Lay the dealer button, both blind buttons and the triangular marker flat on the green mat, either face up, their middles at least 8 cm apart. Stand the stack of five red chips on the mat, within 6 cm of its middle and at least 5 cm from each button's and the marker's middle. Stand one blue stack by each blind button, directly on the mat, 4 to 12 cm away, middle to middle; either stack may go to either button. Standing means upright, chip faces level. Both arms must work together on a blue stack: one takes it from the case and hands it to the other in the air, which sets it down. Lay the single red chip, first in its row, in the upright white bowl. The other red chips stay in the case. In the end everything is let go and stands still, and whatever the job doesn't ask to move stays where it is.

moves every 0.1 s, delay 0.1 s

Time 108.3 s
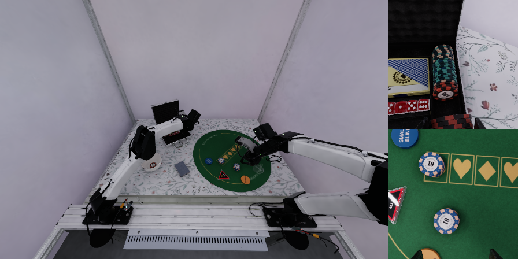C539 R571637357466589531566499575059 L484637435472558577591489541041

L500497500
L501498499
hold
hold
R489497506494500505516 L504494487503508500490
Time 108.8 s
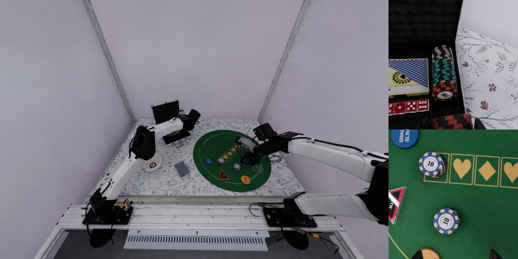C539 R571637357466589531566499575059 L484637435472557577591489541041

R477493513488500511516 L509490475506515501490
R457486522478500519511 L516480455512526501490
R444483523470501527500 L531453448521535497490
R436481522463501531500 L542440446527542493490
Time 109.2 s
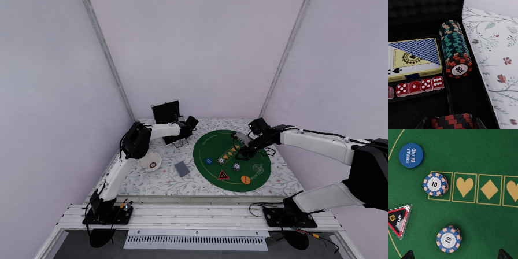C539 R563634365459588524565510575075 L482643423479559578596497529041

R433479518459501534500 L547437447530545492490
R432477514457500535500 L548447449530546493490
R432474512456500536500 L546458446528546495490
R438472508457500534500 L546467445527546496490
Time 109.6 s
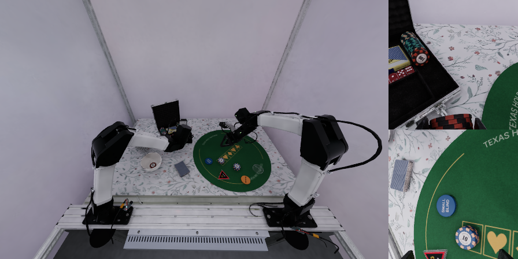C539 R543630378435576499557549566075 L493632404517542589599491486041

R442471505459500532500 L546468442527547496490
R455474498464499526500 L544467444527544495490
R464476493470498522500 L542467445526542495490
R478481488477498515500 L533468456522534495490
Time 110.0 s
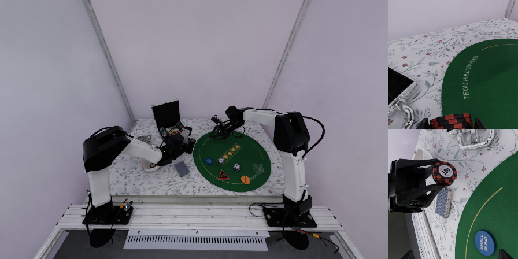C539 R527625386418553481540579547075 L503631388552527581584497446041

R488485487483499510500 L526470464519527495490
R495488487488499506500 L516475476514518495490
R497491488490499504500 L509480483510511496490
R497492489492498504500 L504485488506507496490
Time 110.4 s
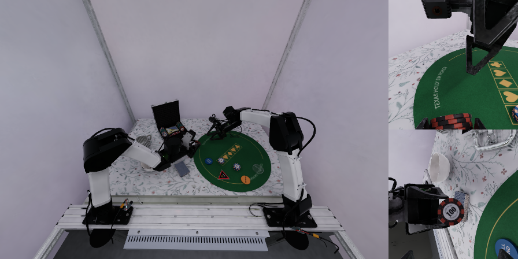C539 R524623386414545476534586538075 L510627379570516570570504429041

R497492489492498504500 L502489491505505497490
R498493490494498503500 L500491492504504497490
R498496493495499502500 L500491492504504498490
R499499496497500501500 L500492494503503498490
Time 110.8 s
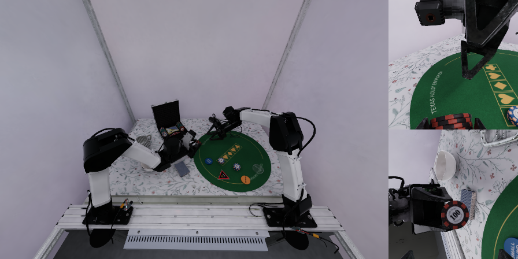C539 R523621384413541473531589534075 L510626378572513568568505427041

L501491496502502498490
L501493498
R501502500 L500497499
R501502500
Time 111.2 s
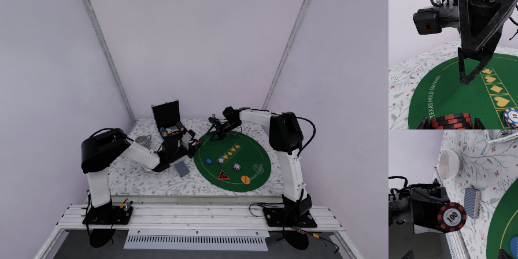C539 R523620383413540472531590532075 L511623377574510566566506425041

R501502500 L499504500
R501502500 L499504501
L499503501
L500503501
